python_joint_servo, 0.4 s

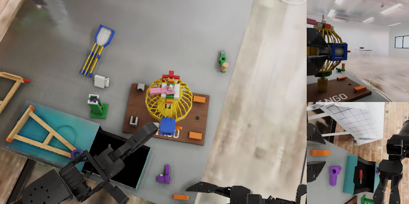R joints -52 -78 116 -120 -30 -26 12, 201 -67 28, 10 92 -39, 99 -10 0, 35. L joints -5 69 -45 -131 -45 6 11, 382 45 141, 65 -76 -4, -4 2 -100, 18. Camera 154 42 1013, 33 0 -94, -1 -100 0
right.servo_j([-0.908, -1.363, 2.019, -2.086, -0.518, -0.459, 0.209])
right.gripper.move(0.035)
left.servo_j([-0.087, 1.201, -0.792, -2.279, -0.784, 0.105, 0.184])
left.gripper.move(0.018)

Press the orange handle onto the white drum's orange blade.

right.servo_j([-0.906, -1.346, 2.019, -2.084, -0.522, -0.448, 0.200])
right.gripper.move(0.034)
left.gripper.move(0.000)
